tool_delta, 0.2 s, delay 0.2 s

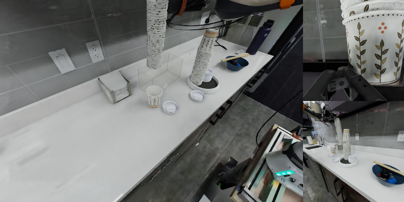R 29 29 644, -48 17 86, -88 -6 -48, 63. Camera 579, 0 74 68, 100 0 0

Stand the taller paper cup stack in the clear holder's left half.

R533501511500502500460
